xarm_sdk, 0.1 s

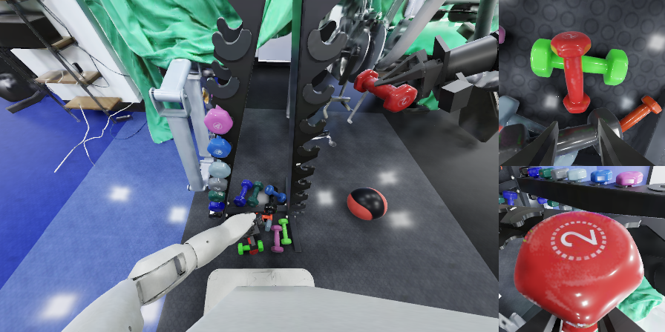R 515 -251 967, 28 76 -58, 13 57 81, 29. L 354 52 158, -15 -1 -99, -26 96 3, 39. Base. Camera 159 58 1161, 57 -1 -82, 0 -100 0
right.set_servo_cartesian([515.1, -250.6, 967.2, 125.9, 3.7, 162.4])
right.set_gripper_position(272)
left.set_servo_cartesian([354.3, 52.3, 157.8, 178.1, -8.6, -164.4])
left.set_gripper_position(367)
base.move(0.0, 0.0, 0.0)

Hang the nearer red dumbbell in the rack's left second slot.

right.set_servo_cartesian([542.3, -242.0, 1005.3, 120.2, 5.4, 159.5])
right.set_gripper_position(0)
left.set_servo_cartesian([353.4, 50.5, 147.4, 178.1, -8.6, -164.4])
left.set_gripper_position(369)
base.move(-0.2, 0.0, 0.0)
